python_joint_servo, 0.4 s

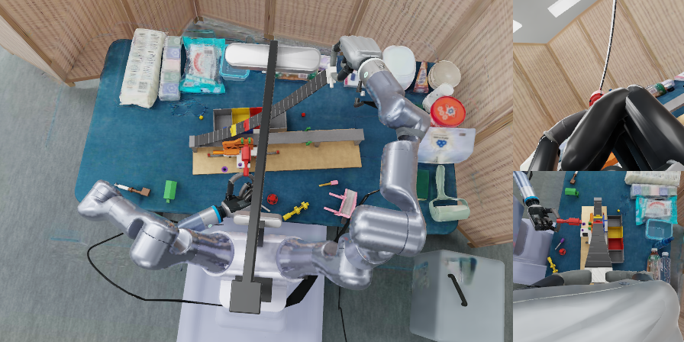R joints 171 -30 -88 -91 -147 30 151, 444 -154 509, -7 51 -86, 99 13 0, 16, tips -10 102 113, -23 124 133, -28 81 85, -45 82 78, -63 85 73. L joints -24 -91 12 -117 96 59 195, 249 53 202, 98 -2 22, 9 -86 -50, 15, tips -6 94 115, 14 114 144, 16 84 79, 34 89 74, 51 87 66. Camera -70 -10 1304, 29 3 -96, 9 -100 0
right.servo_j([2.990, -0.529, -1.535, -1.587, -2.572, 0.516, 2.634])
right.gripper.move(0.016)
right.move_thumb(-0.010, 0.102, 0.113)
right.move_index(-0.023, 0.124, 0.133)
right.move_middle(-0.028, 0.081, 0.085)
right.move_ring(-0.045, 0.082, 0.078)
right.move_little(-0.063, 0.085, 0.073)
left.servo_j([-0.419, -1.594, 0.207, -2.036, 1.680, 1.023, 3.402])
left.gripper.move(0.015)
left.move_thumb(-0.006, 0.094, 0.115)
left.move_index(0.014, 0.114, 0.144)
left.move_middle(0.016, 0.084, 0.079)
left.move_ring(0.034, 0.089, 0.074)
left.move_little(0.051, 0.087, 0.066)

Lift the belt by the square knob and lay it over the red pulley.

right.servo_j([3.061, -0.662, -1.607, -1.446, -2.580, 0.675, 2.793])
right.gripper.move(0.000)
right.move_thumb(-0.010, 0.102, 0.114)
left.gripper.move(0.000)
left.move_thumb(-0.006, 0.094, 0.116)
